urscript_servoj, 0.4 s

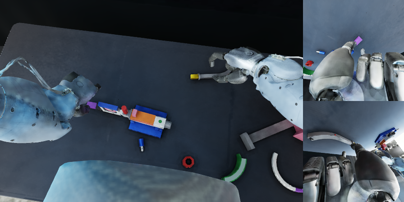R joints 88 -37 -32 52 -73 -12 25, 570 -209 50, 4 44 -90, -99 -11 -9, 31, tips -54 -74 198, -51 -111 199, -27 -76 98, -7 -80 92, 11 -87 83. L joints 130 -8 -85 108 -57 -31 -24, 439 193 70, 7 20 -98, 98 -17 4, 27, tips -47 78 196, -47 114 196, -22 76 100, -3 78 94, 16 85 83. Camera 201 -15 773, 33 2 -94, 5 -100 0
servoj([1.5430, -0.6438, -0.5569, 0.9095, -1.2670, -0.2159, 0.4365]) # right
rq_move(172) # right
set_thumb([-0.054, -0.074, 0.198]) # right
set_index([-0.051, -0.111, 0.199]) # right
set_middle([-0.027, -0.076, 0.098]) # right
set_ring([-0.007, -0.080, 0.092]) # right
set_little([0.011, -0.087, 0.083]) # right
servoj([2.2615, -0.1417, -1.4825, 1.8845, -0.9920, -0.5356, -0.4172]) # left
rq_move(183) # left
set_thumb([-0.047, 0.078, 0.196]) # left
set_index([-0.047, 0.114, 0.196]) # left
set_middle([-0.022, 0.076, 0.100]) # left
set_ring([-0.003, 0.078, 0.094]) # left
set_little([0.016, 0.085, 0.083]) # left

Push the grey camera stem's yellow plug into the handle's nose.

servoj([1.4902, -0.5965, -0.5531, 0.8378, -1.2542, -0.2382, 0.4515]) # right
rq_move(177) # left
set_index([-0.046, 0.114, 0.196]) # left
